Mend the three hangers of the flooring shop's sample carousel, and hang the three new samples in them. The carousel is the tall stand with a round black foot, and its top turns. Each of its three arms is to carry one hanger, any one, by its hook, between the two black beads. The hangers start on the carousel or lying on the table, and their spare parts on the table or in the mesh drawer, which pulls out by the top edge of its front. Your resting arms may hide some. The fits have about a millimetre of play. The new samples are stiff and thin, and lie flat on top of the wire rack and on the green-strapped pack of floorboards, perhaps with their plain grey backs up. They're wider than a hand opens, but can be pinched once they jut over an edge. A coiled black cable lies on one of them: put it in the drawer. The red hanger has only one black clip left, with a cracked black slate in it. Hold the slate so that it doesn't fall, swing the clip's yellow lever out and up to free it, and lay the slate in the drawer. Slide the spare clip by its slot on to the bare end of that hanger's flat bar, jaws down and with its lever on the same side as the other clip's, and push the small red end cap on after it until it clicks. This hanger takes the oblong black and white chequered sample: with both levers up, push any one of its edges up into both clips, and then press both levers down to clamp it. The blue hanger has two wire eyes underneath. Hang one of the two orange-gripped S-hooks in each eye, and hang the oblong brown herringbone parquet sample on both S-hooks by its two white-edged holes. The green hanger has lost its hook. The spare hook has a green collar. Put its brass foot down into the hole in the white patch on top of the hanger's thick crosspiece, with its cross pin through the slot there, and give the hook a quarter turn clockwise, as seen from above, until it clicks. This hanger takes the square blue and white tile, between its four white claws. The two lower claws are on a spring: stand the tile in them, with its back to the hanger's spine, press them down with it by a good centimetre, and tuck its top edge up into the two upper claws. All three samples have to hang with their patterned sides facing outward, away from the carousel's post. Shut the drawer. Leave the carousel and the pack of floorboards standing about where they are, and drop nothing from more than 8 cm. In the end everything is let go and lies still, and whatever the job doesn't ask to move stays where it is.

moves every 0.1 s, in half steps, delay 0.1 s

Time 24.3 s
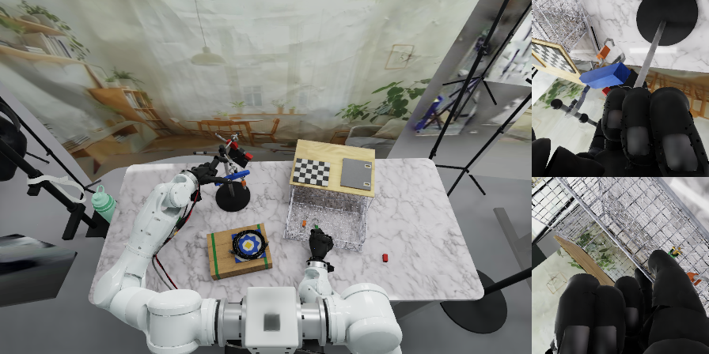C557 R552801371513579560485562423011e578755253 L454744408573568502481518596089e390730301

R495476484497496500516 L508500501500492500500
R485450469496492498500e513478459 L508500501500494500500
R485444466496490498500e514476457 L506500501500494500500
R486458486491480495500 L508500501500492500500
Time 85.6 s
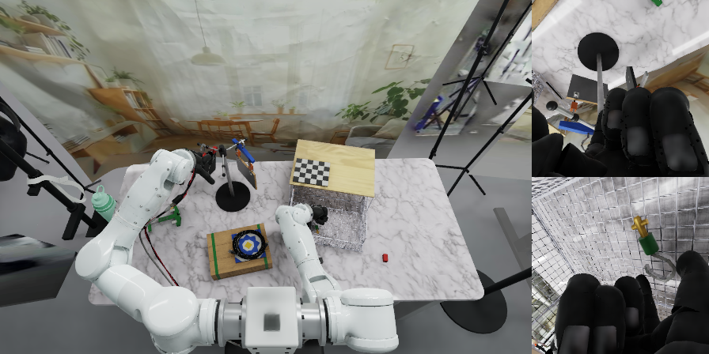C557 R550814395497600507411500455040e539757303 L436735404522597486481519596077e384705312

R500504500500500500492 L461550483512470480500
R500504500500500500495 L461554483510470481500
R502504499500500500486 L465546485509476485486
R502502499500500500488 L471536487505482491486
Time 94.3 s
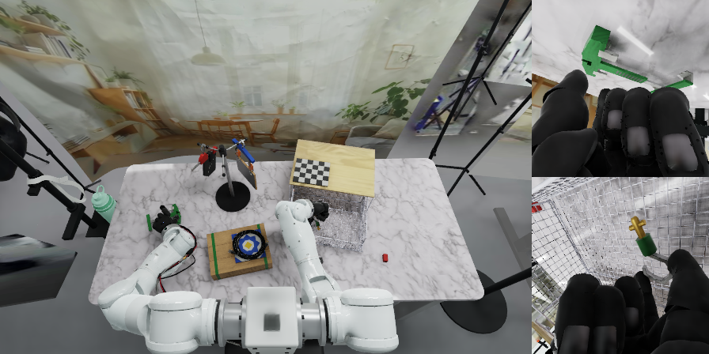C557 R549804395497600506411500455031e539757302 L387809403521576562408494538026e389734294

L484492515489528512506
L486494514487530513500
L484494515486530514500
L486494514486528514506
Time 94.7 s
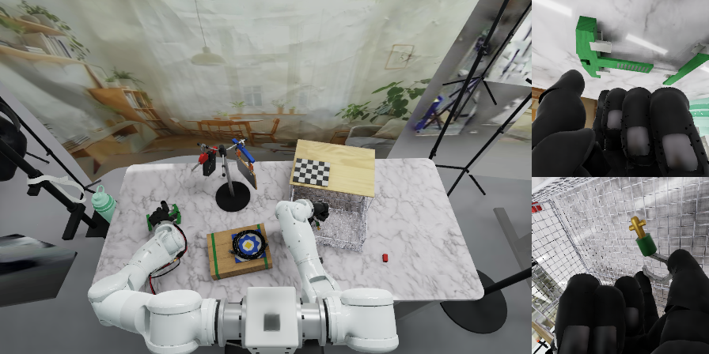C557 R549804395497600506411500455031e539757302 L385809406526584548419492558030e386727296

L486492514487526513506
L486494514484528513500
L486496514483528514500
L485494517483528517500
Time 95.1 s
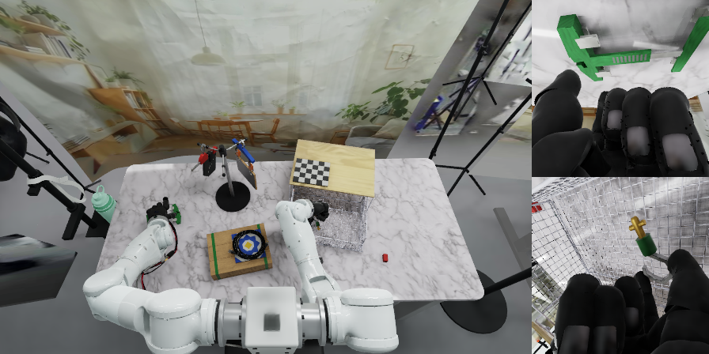C557 R549804395497600506411500455031e539757302 L384809408526591532434493575035e384723299

L488494517483530517500
L487494519484528515500
L490496519485528517500
L491498518484530518500
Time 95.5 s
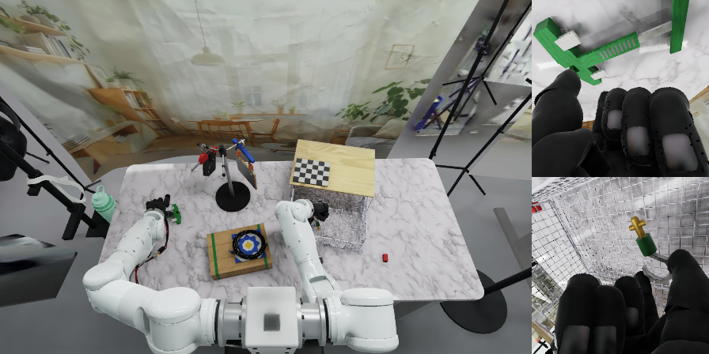C557 R549804395497600506411500455031e539757302 L381809410520597514454497588035e385720304

L492498519484528518500
L494496515492514509500
L500494510
hold
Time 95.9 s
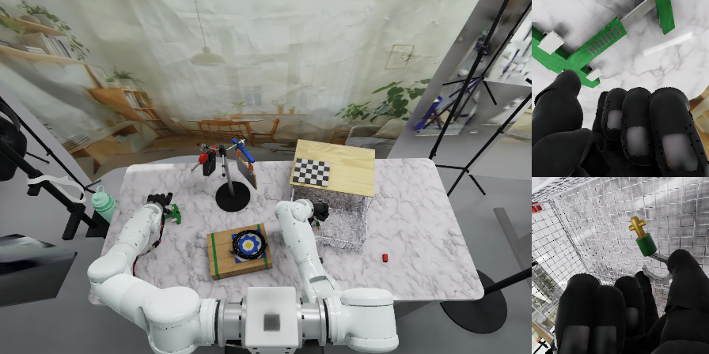C557 R549804395497600506411500455031e539757302 L380809412513599505465500594035e386719308

hold
L501498504
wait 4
L487516484500500500496
L475530469
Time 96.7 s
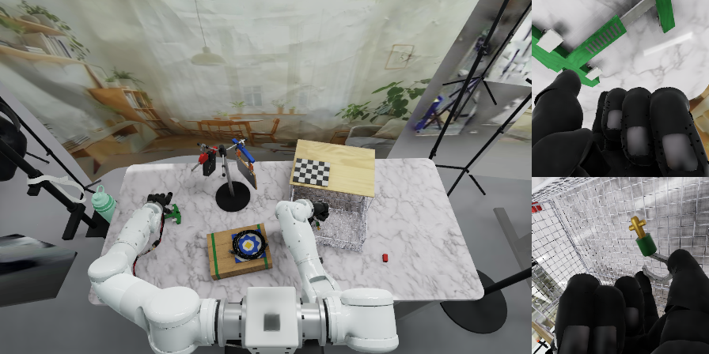C557 R549804395497600506411500455031e539757302 L380809412514599506465500594035e386720308

L472542466500498503500
L477542472
L494540487500498500495
L501536494500500500495
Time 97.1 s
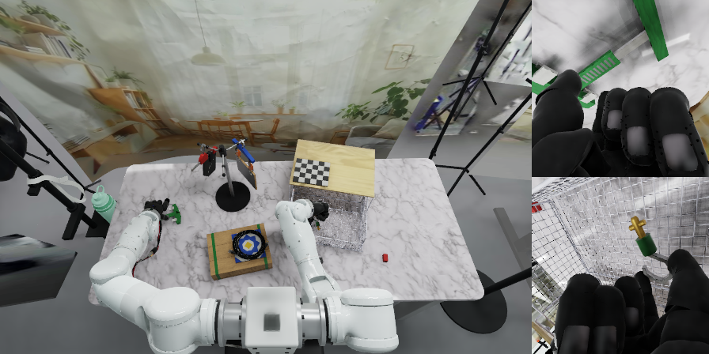C557 R549804395497600506411500455031e539757302 L376817407513599506464499593031e387722307

L504522499500500500478
L500508497498500501479
L499502498500500500491
L499502498500500500491
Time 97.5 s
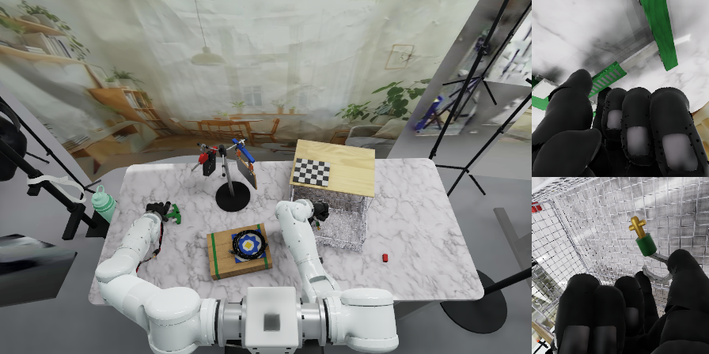C557 R549804395497600506411500455031e539757302 L376820407513599506464499593018e388723308

L499502498500500500491
L499486498
L499472498
L498460501
L498456504
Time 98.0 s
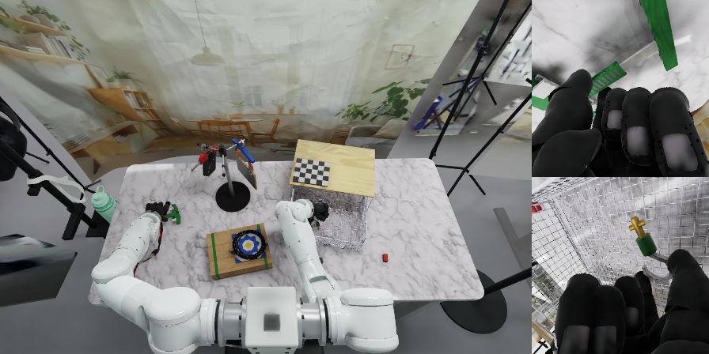C557 R549804395497600506411500455031e539757302 L377816406513599505464500593018e387722306

L499470506
L497486505
L500496503
L500496503
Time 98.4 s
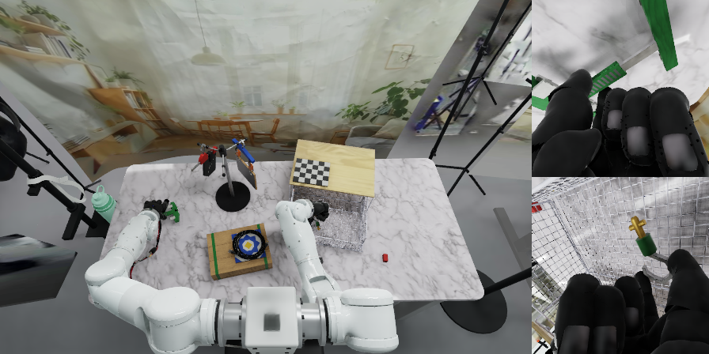C557 R549804395497600506411500455031e539757302 L377813407513599505464500593018e385719305

L500496503
L500496503
L500496503
L498496501
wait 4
R496488498505492509490 L527486496496504488490
R489478496510484518490 L552474491491506476490
R495478494510486515490 L547472495494506479490
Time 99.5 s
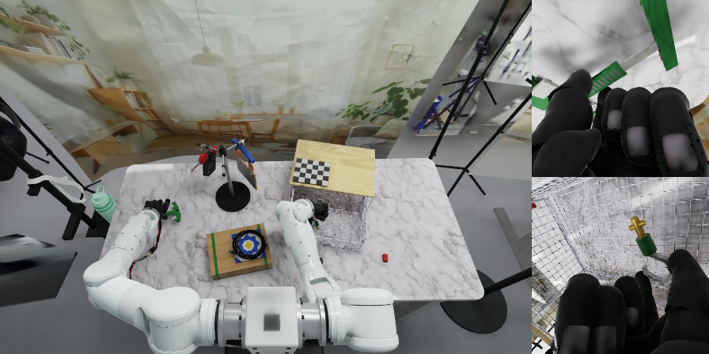C557 R547802395489599509414495449031e540758299 L382810406521598502466506594018e384718304

R495478494510486515490 L546470493494506479490
R492476493511482520490 L555468489491508474490
R497480493510486515490 L545472495494508479490
R497478493508486516490 L543474493494506479490
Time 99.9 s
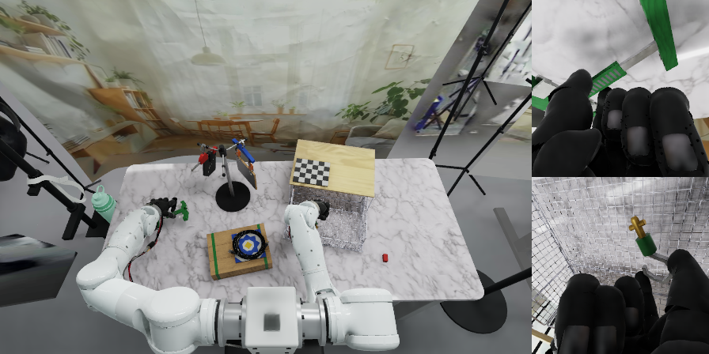C557 R545798394476596514421489439031e543761292 L392805404536593495472516595018e382715303

R489472493509480521490 L555470489490508472490
R497476497509486514490 L541476493494506479490
R496478495507486515490 L540476496494506479490
R488472494506478523490 L555472489490508472490
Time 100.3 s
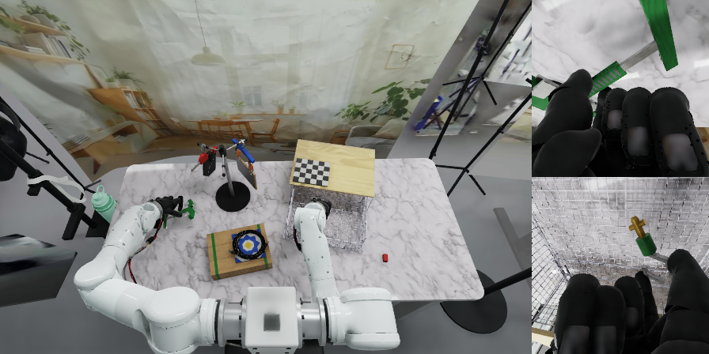C557 R542793394461591514432482429031e546762288 L401800402552585487480526595018e382714303

R499478496504486515490e522504490 L537478495493506482490
R500476497504488515490 L537478495492506481490
R486470496505478522490 L555472491489508470490
R497478500506486513490 L539480497495506481490
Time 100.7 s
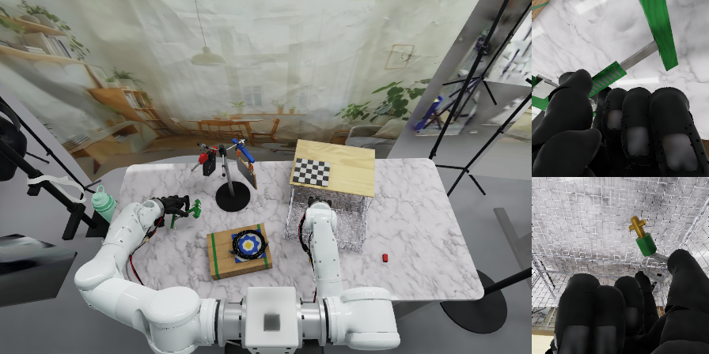C557 R538787393445583510447475419031e549763286 L411794400565573479491536593018e382715304

R500478500503486513490 L537482495495506481490
R485468497500478523490 L554474490489508470490
R488458502503476526490 L562470491488510466490
R487456503503476526490 L561470492489510468490
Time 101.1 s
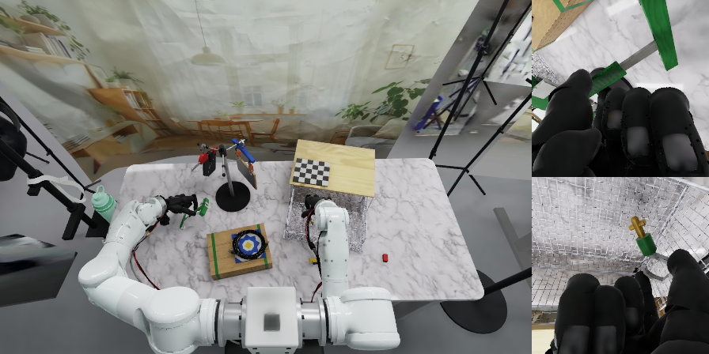C557 R535781392432574502464470412031e551762288 L421789398577557470504542591018e384716306

R486456501500476526490 L559472491489510468490
R483456504497474525490 L561472489488510466490
R479454506497474525490 L561474489488510466490
R478452508497476525490e529488546 L561474489488510466490
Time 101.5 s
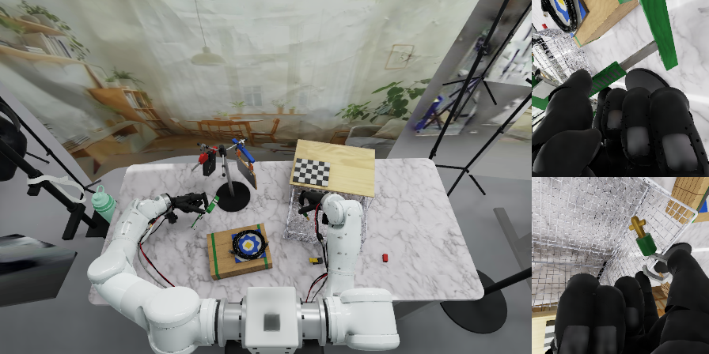C557 R530772392420559487489464407031e554761295 L434782396586534461521547586018e388720310

R474450509496476527490e535486546 L562474488488508466490
R474450509495474525490 L562476488486508467490e529536513
R466446512496476527490 L561476486488510469490e531536513
R464444513496478527490e528476550 L561474489488508466490
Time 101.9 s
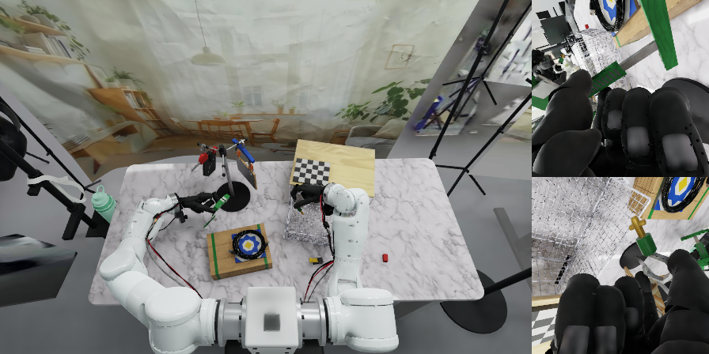C557 R523761393414541470514462409031e558758304 L446775393588508453538547580018e393725313

R476466509497486515490e538484528 L538486493494506479490
R479472509494488512490 L538488493493506482490
R462458510493484523490 L548478492490506475490
R468460511497488518490e521482529 L545486489492506478490
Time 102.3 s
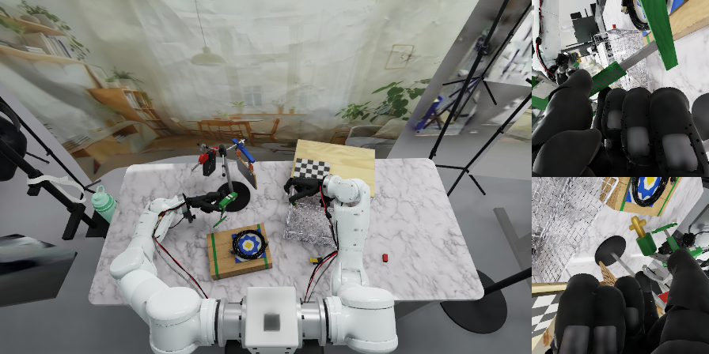C557 R516752395413526459530462412031e561754311 L455770392585490449550544575018e398729316

R466462512497490518490e527482524 L542488489492506481490
R460462512494486521490 L546480491491506476490
R460464512495488519490 L546482491492508478490
R459460513498490523490 L546484491491508479490
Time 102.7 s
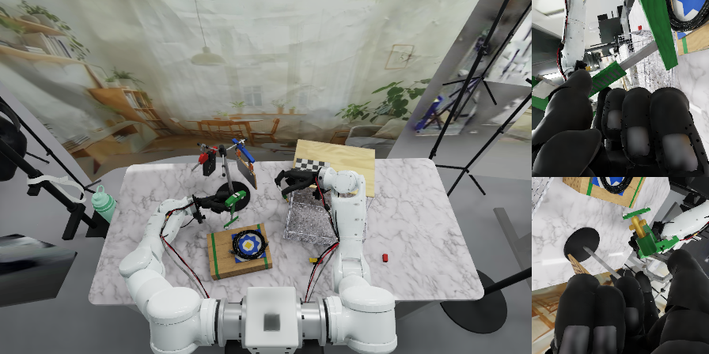C557 R508743397414512451542465416031e562750317 L464766390580475446560539570018e403733317

R453454515496492527490e499482524 L551478490490506475490
R457458514496494524490e505482522 L548480489491506476490
R459468513496494521490 L551482487492506478490
R453462515496494527490 L555476489491506476490
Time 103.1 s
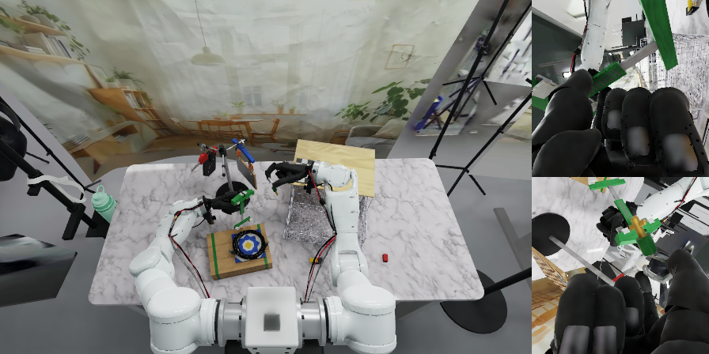C557 R500735400415495447552472419031e559747322 L473761388572459445568533565018e409737319

R454464514496496524490 L552480488491508479490
R464470513496498521490 L545482489492508481490e534524501
R469474512498498520490e489490512 L539484491493504482490
R472478510497498515490e493490511 L533488494495502484490
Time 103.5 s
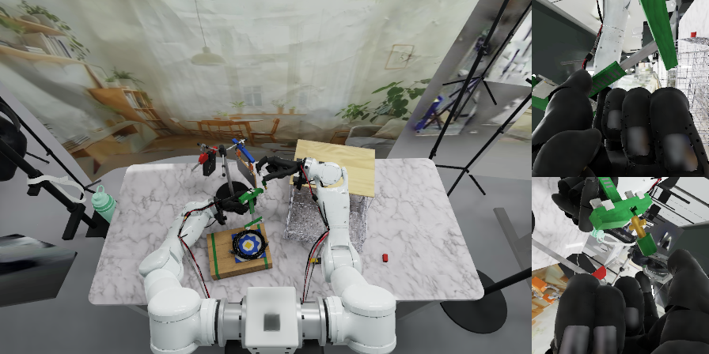C557 R491727403419480445558481421031e554745324 L482757386563446444576526560018e414741319

R477486506498498510490 L528490493496502488490
R481486505499498508490 L522492495495504491490
R485488504499498508490 L517494496497502493490
R493492503499500506490 L513498497
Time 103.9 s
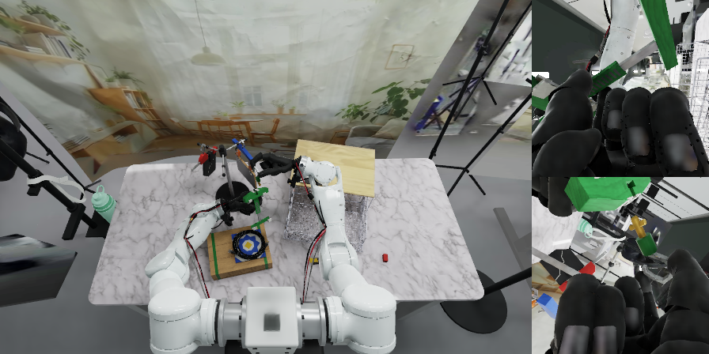C557 R487725404421475445560483422031e552744326 L487754386558440444578522558018e417743319

R492500499499500506490 L506500498
R491506495498498507490
R491510492498498507490
R492510493498500507490
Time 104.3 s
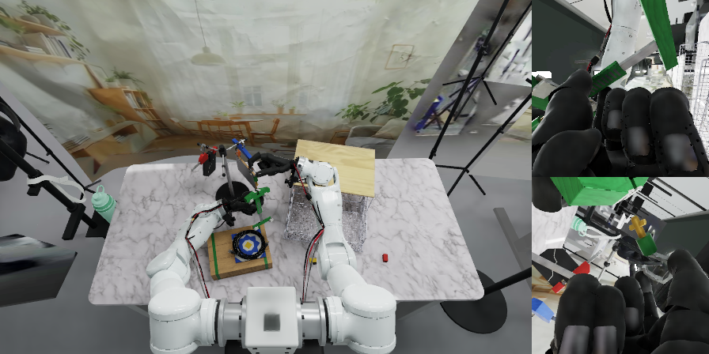C557 R486725403422471444561486422031e551744325 L488754385557440444579521558018e418743319

R495506497
R499504498
hold
hold
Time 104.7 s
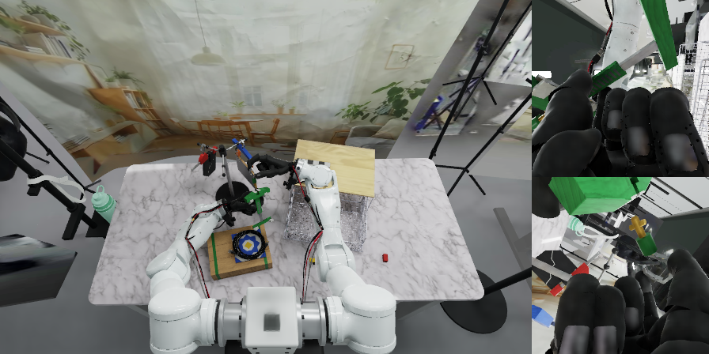C557 R485726403423469444561486422031e550745324 L488754385558440445578522558018e418743319

R501506494
R502510490
R503510487500502500490
R504510489
R504512492
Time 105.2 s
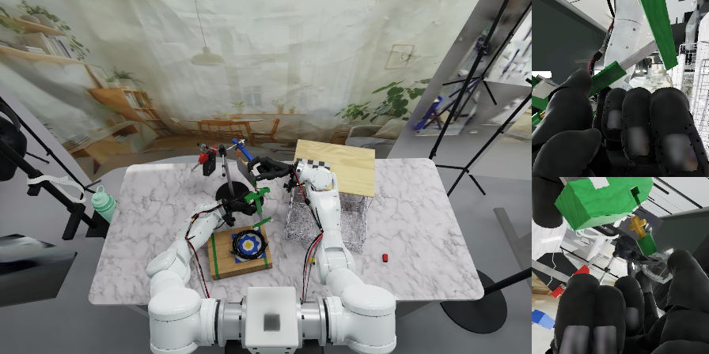C557 R485728400422469445561486422031e550747322 L488754385558440445578522558018e418743319

R503512495
R503506497
R502504499
R502504499
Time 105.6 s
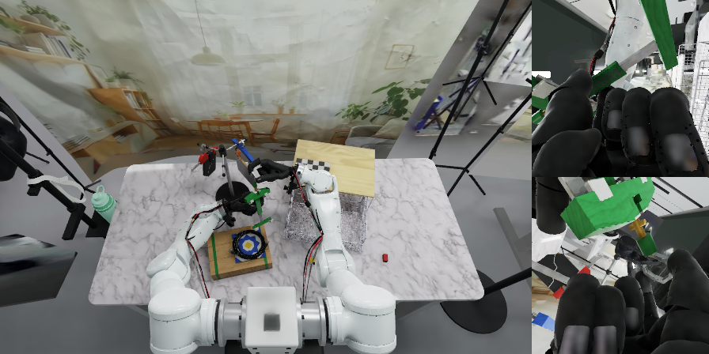C557 R486729400422469445561487422031e550748321 L488755385558440445578522558018e418743319

R502504499
R502504499
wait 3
R500506497
R501510494
R501512492
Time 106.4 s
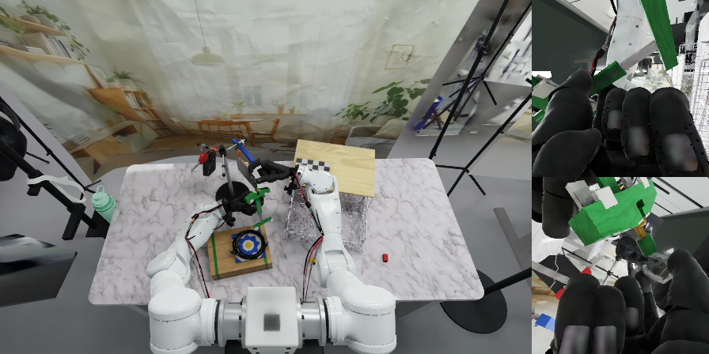C557 R486730399422469445561486422031e550748321 L488754385558440445578522558018e418743319

R501512492
R502508496
R502508496
R502510493
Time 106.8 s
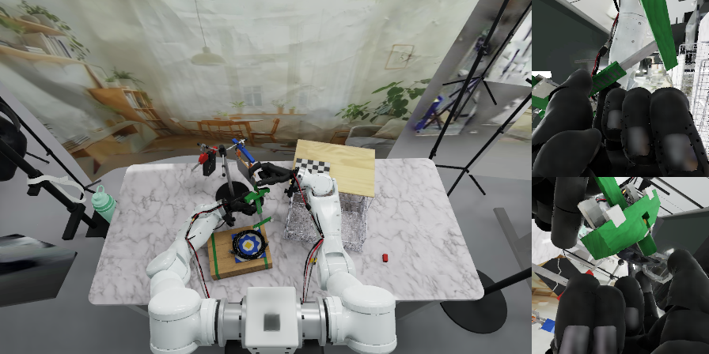C557 R486732398422469445561486422031e550749319 L488754385558440445578522558018e418743319

R501508494
R500504497
hold
hold
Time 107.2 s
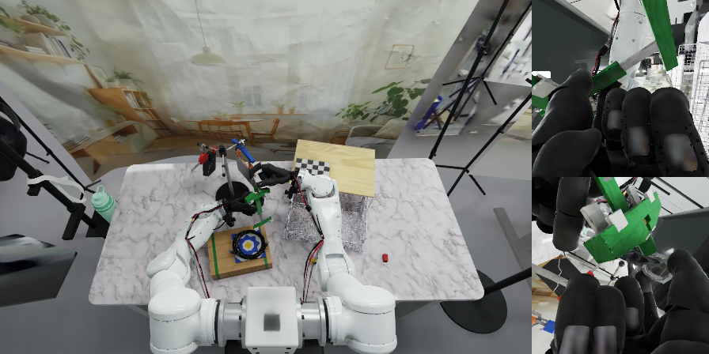C557 R486732397422469445560487421031e551751317 L488755385558440445578522558018e415743317

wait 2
R500502500502512490490 L498498501498486507490
R502502499505524483490 L498498501494474515490
R501500494506530482490 L494498492494470518490
R501500492506530482490 L492496491495470519490
R501498492506530479490 L494496489497470518490
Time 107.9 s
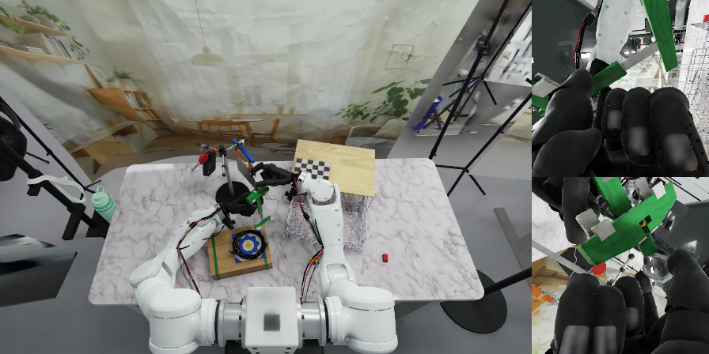C557 R487733398409481462541483410031e551755310 L488755386575447461561534572018e404741309

R499496493506530479490 L495494491497470518490
R499494493506530482490 L495494491494470518490
R499496493506530482490 L495494491495470519490
R499496493506530482490 L497494493497470518490
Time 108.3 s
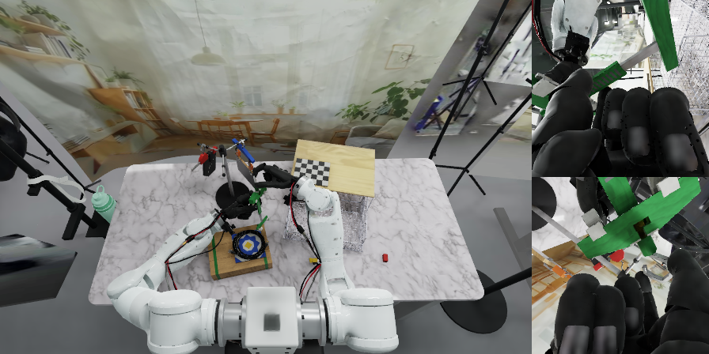C557 R487732398401497484516482403031e551759301 L487755385589457483537544582018e393736299

R498494491506530482490 L497494493497468518490
R498494491506530482490 L497494493497468518490
R495492491507530484490 L497492493497470518490
R494492492504516492490 L499492496499484511490
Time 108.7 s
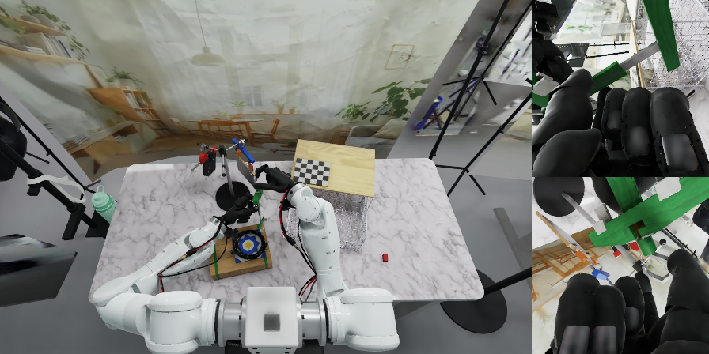C557 R488733398401511508491486401031e550761295 L487755384595470506511551586018e388732294

R494492492 L499492496e498504488
R496496498 L499496498e502506493
R497496500
R497498500
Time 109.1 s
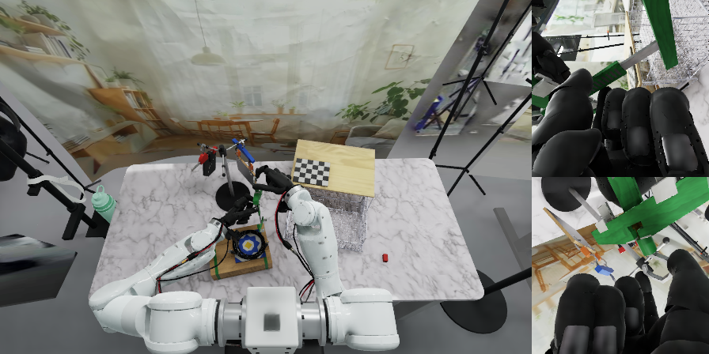C557 R488732397401512509489486402031e549761294 L487754384596471507509551586018e387732292

R497498500
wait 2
R497498500501500502518
R499498498500500500518
R500500500500500500510
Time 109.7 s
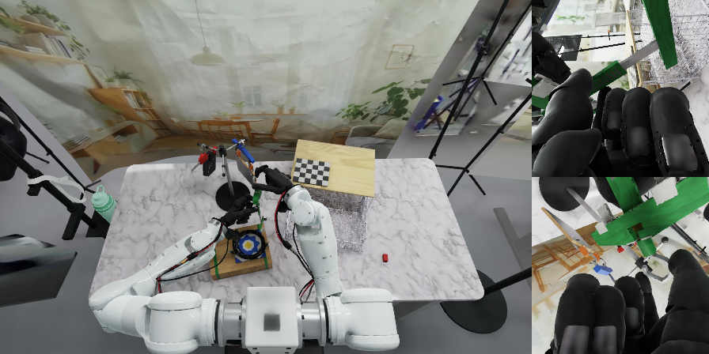C557 R487732396401512508490486402042e549761294 L487753384595471507509550586018e387732292

R503496503 L500504500
R504496502 L500504500
R504498502
hold
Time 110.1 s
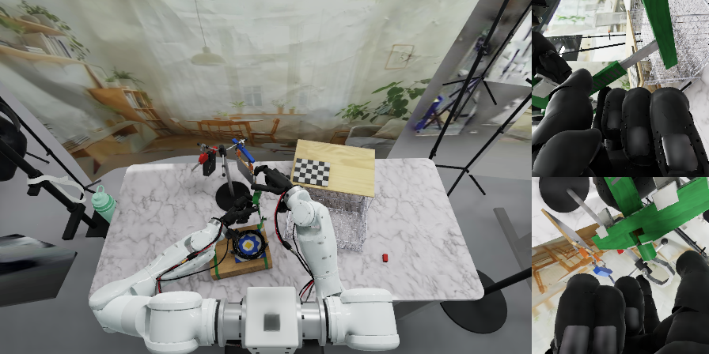C557 R487732397401512509490486402043e550761293 L486753384595471507509550586018e387732292

R530494499
R559490496
R557492497
R546492491501492502500
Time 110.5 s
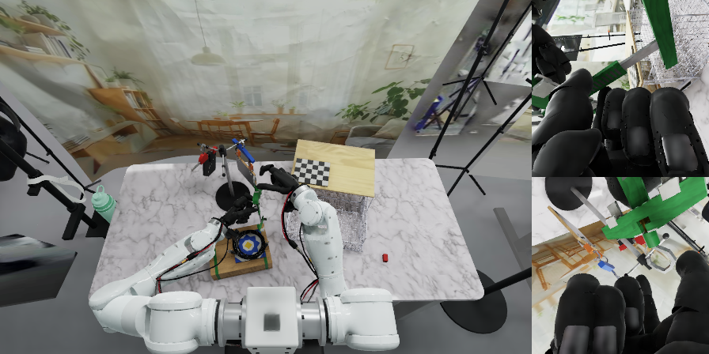C557 R495730396401511509490486401043e553761293 L486754384596471507509550586018e387732292

R542490479504482505500
R539492478505476506500 L501492489509514498490
R524492475506470508500 L500484477517528499490
R520494476506470508495 L495482478521530501490
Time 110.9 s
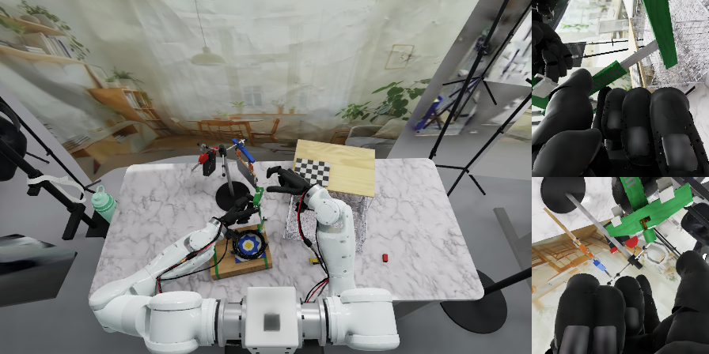C557 R500728390401506490510490401043e558761294 L487752381595470495519545587018e387731293

R518494475505470509495 L494482479521530501490
R517496476503470507500 L494482479520530499490
R517496476505470506500 L495480481522530498490
R515494475506468508500 L498480481523532500490
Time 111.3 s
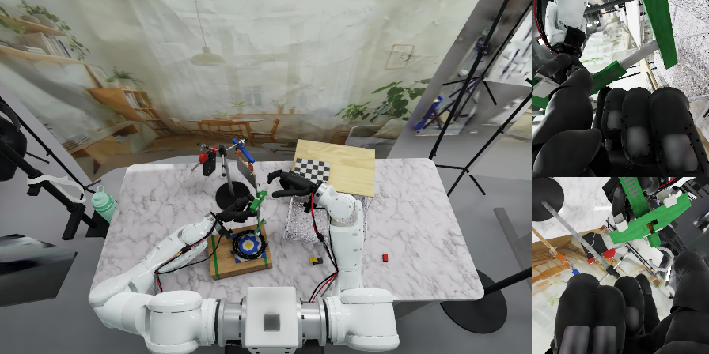C557 R503726384406500467533496406041e562760298 L487748376591472468540531586018e387730296

R515492475506466511500 L498480481523532500490
R517492473505466509500 L498478481522530498490
R515494475505468509500 L499480483520530499490
R510498487504480505500 L501488492513518500490
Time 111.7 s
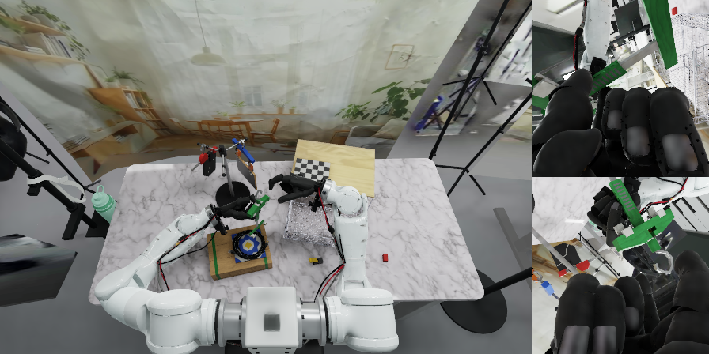C557 R505723377418495443556504417041e565758302 L487744370580478444560518578018e390731301

R504502499e522494508 L499486493512514498490
Re523496500 L499486486513520500490
L498486488513520500490
L499490496507510499490
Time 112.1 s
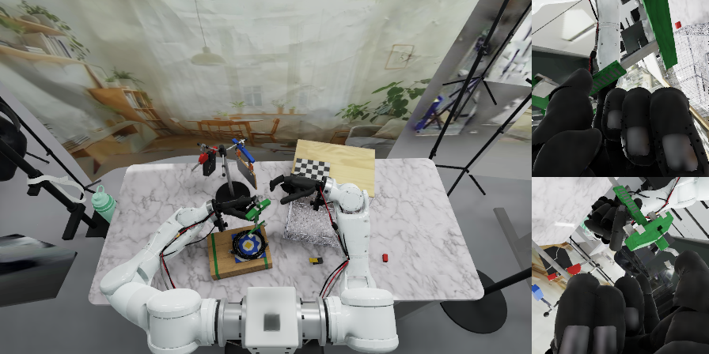C557 R506724377419495441559504419041e567757304 L486742368572484432570511571018e392731305

L502494496506508498490
L501492492509512498490
L501490492510514500490
L498488491510512500490e515510509
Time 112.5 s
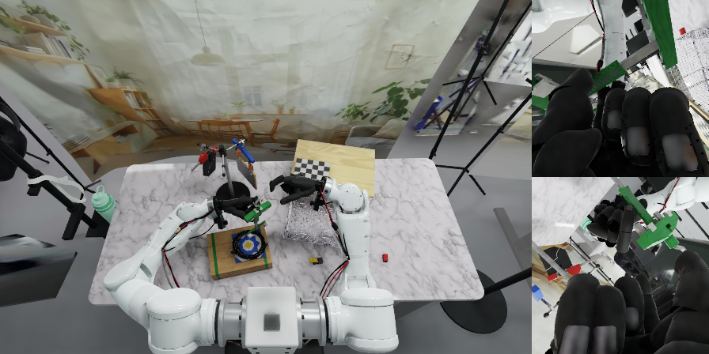C557 R506724377419495441559504419041e568757304 L487740366566487426575507565018e394732308

L499490493507510499490e513512507
L499494498
Re510498500
Re510498500
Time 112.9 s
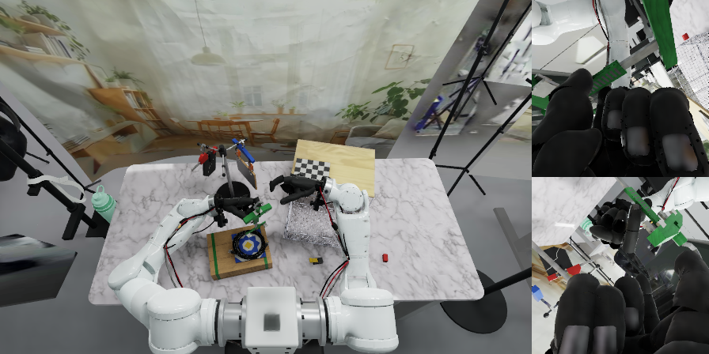C557 R506723377419495441559504419041e568757304 L487739365562489422578505562018e396733309

hold
hold
hold
hold
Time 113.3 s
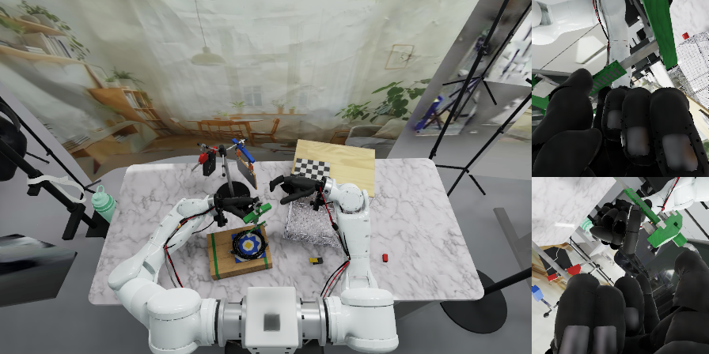C557 R506724377419495441559504419041e568757303 L486739365562489422578505562018e396733309

hold
R486510486
R477520475
R478518476500500503500
R479508481
R479504481
